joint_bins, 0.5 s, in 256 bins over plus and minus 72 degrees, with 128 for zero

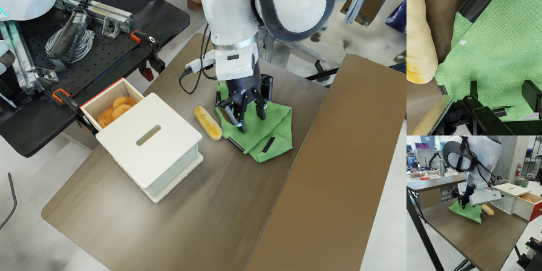R joints 19 65 2 -67 145 209 -122, 683 142 15, 44 -9 -89, 19 98 -1, 57. Camera 803 -166 558, -30 34 -89, 75 67 0

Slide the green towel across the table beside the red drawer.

128 112 127 112 129 128 127 163
